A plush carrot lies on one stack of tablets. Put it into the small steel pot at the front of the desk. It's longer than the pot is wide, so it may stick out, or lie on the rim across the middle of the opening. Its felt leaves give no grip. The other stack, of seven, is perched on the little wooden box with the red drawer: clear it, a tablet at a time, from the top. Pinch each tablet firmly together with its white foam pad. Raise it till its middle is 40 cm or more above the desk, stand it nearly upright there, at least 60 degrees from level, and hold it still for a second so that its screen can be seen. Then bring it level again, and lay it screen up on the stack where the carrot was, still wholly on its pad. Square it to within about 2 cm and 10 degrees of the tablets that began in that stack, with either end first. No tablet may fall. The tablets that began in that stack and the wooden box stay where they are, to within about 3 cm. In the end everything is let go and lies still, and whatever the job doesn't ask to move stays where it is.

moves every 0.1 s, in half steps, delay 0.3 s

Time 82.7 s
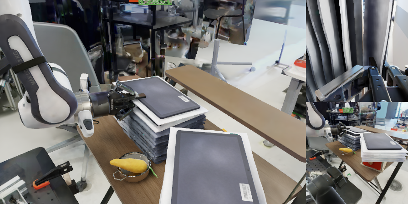C531 R493607430590509543510400502013e408491360

R488508514476490519519
R487502512469490528510
R482500504464490535500
R475502495464490537500
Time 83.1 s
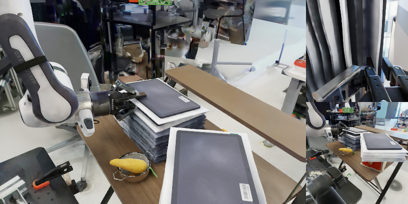C531 R493607431589513543512401504028e408490358

R463508480468490530500
R450516470471492526500
R439524463472492522500
R432530458474494519500
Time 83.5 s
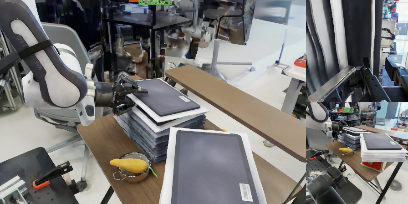C531 R493606432585532543528405515032e409485353

R425528451476494517500
R421522448480492515500
R430516458483492510500
R443510467485492506500
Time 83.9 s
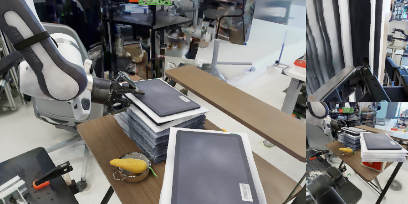C531 R489608429582542540536409521032e408482348

R457508475486492504500
R463508480486492504500
R465512482486492504500
R465518482486492504500
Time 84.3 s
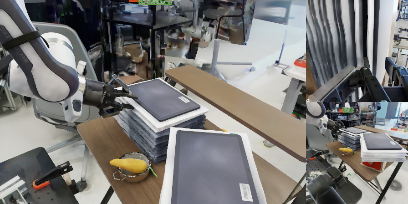C531 R484608426580545539539411522032e407480346

R470516484488494503500
R480512488492496503500
R491506495
hold
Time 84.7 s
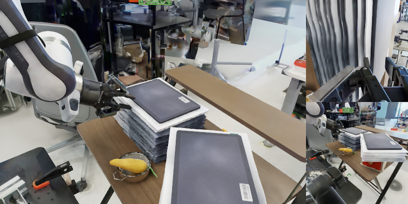C531 R481609424579547539539412527032e406479345

hold
R504500501
R504500501
hold
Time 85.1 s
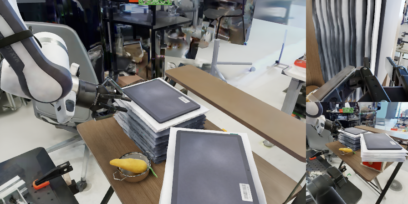C531 R480610424578548539539413529032e406479344

hold
hold
hold
hold
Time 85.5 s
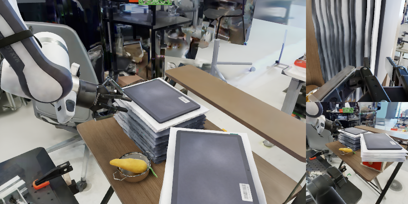C531 R480609424578548539539413529032e406479344

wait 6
R495500495
R489498489
R492492467498506502494
R495486442499512504494
R515478399497526504491
R532470367497536504495
R550466336497546504491
R562466317497554504495
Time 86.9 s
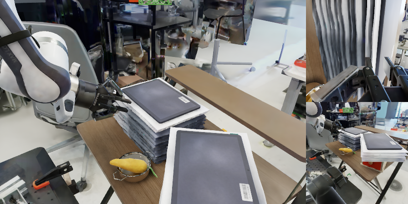C531 R481609419580550534543414527024e406477342

R564472302497560504494
R561478295497562504500
R549488296496562502500
R541494299496562502500
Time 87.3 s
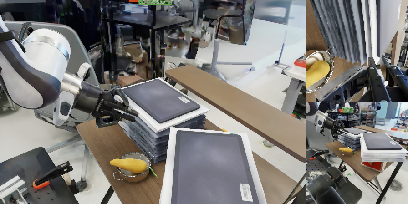C531 R490607396583554512552416515015e406474334

R532498327496554501500
R530500353496546501500
R529498398496530499500
R529496430496518499500
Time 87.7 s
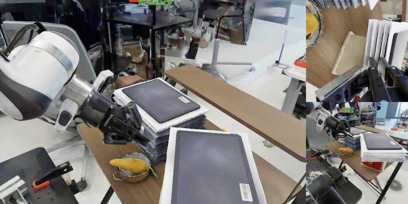C531 R498607369581557486558418498013e408472327

R525494457496510497500
R521496473496506497500
R516496484496504497500
R513496488
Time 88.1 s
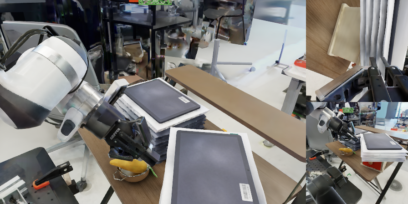C531 R502607357578558476558419490013e409472325

R510498487
R508500487
R508500487
R508500487
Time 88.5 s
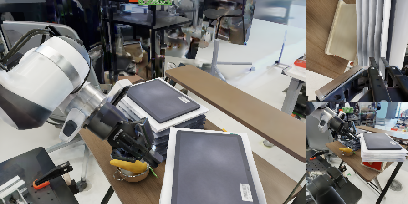C531 R503607357578558475557419489013e409472325

R506500487
R505500493
hold
hold
hold
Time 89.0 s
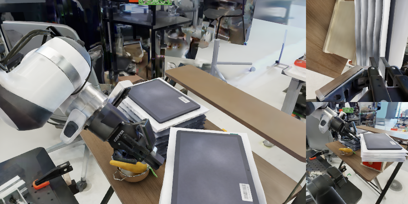C531 R504607355578557473557418490013e410472325

hold
hold
hold
hold
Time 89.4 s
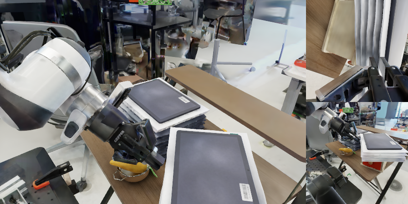C531 R504607356578556473556418491013e410472326

R504498498
R506498497
R510498499
R512500498
R514500498
R514502498
R514504500
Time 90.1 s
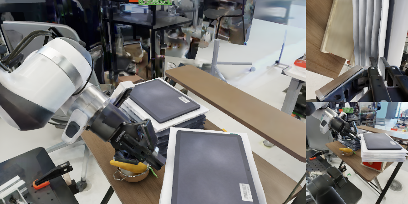C531 R505606355578556473556418490013e410472326

R514504500
R514504502
R514506502
R512508502
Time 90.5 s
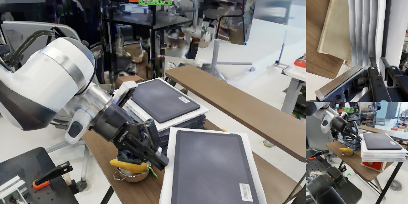C531 R507606354578556472556417490013e411472326

R510508503501494504500
R510508503502494504500
R508508503502494504500
R508508503502494504500
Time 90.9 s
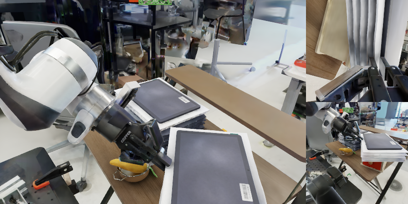C531 R508606354578555471555417491013e411473327

R511506505502494502500
R511506505502494502500
R511506505502494502500
R511506505502494502500
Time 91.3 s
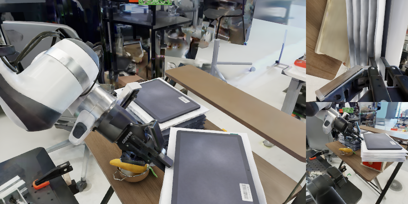C531 R508607354578556471556417490013e412473327

R511506505502494502500
R510506503
R506506503
R504506501
R500506502
R500506500
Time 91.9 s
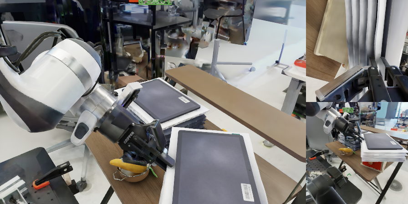C531 R510607354578556473556418492013e412473327

R498506500
R500504500502500500487
R502502500502500500487
R502498500502502500490
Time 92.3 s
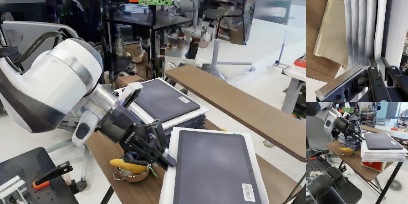C531 R510607354578556474556418492013e412473327

R500496500502502500493
R488490502498502488493
R476484501497502476493
R458482503495504458493
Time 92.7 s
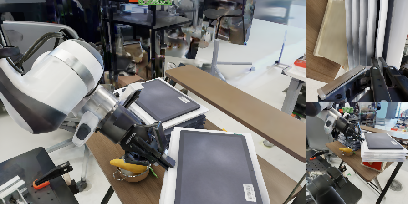C531 R510607354578557474557418492007e412473328

R440482504491504447493
R426486505490502439493
R420488506490502435494
R426490503490502439495
